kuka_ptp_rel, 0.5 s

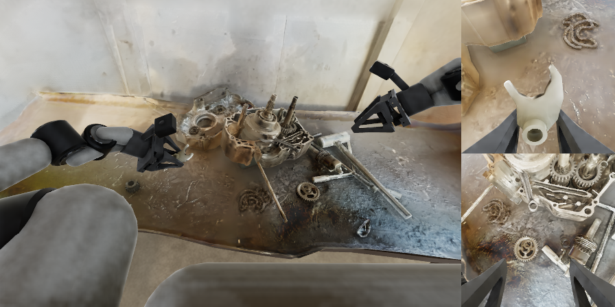R joints -46 80 -40 -108 55 35 -56, 493 -245 210, 18 67 -72, 81 -52 -28, 57. L joints 9 89 6 -131 36 4 -50, 457 192 126, 22 -71 -67, -98 -15 -16, 33. Torso joints 708. Base. Camera 62 58 550, 70 0 -72, 1 -100 0

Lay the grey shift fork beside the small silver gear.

R: PTP_REL {A1 -1.24, A2 -8.65, A3 -1.35, A4 5.91, A5 -7.21, A6 17.48, A7 8.91}
R: GRIP(58.4)
L: PTP_REL {A1 -10.57, A2 -7.57, A3 -7.89, A4 -2.52, A5 -18.57, A6 23.58, A7 -9.80}
L: GRIP(0.0)
